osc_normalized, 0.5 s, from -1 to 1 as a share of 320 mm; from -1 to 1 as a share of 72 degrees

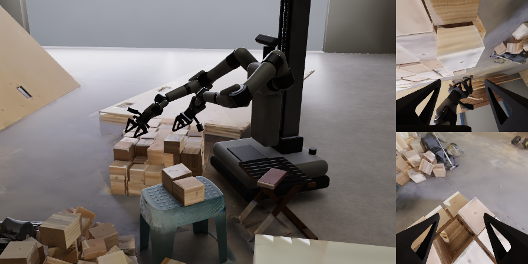R 655 -238 308, 74 25 -62, 34 -94 3, 89. L 432 -131 346, 63 -18 -76, 50 84 22, 89. Camera 972 1779 1050, -31 -89 -34, -95 33 0

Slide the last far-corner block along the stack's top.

[0.054, -0.037, -0.124, 0.013, 0.005, -0.026, -0.99, 0.001, 0.000, 0.001, 0.000, 0.000, 0.000, -0.99]
